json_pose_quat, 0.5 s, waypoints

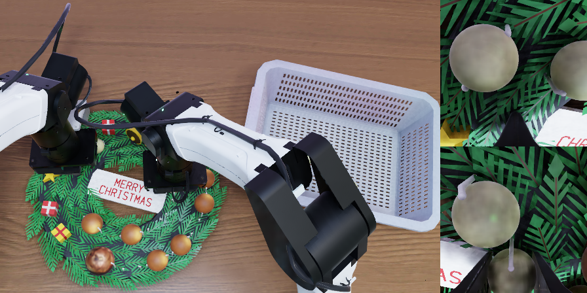R 280 -22 31, -2 -1 -100, 7 -100 0, 27. L 311 150 29, -4 -10 -99, 3 -99 10, 0. Camera 4 -7 833, 40 -11 -91, -3 -99 11
{"right": {"position": [0.280, -0.022, 0.031], "rotation": [0.002, 0.999, 0.037, -0.010], "gripper": 0.027}, "left": {"position": [0.311, 0.150, 0.029], "rotation": [0.051, 0.998, 0.014, -0.023], "gripper": 0.000}}

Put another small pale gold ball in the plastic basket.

{"right": {"position": [0.283, -0.060, 0.154], "rotation": [-0.001, 0.998, 0.069, 0.001], "gripper": 0.024}, "left": {"position": [0.308, 0.153, 0.016], "rotation": [0.049, 0.998, 0.014, -0.021]}}
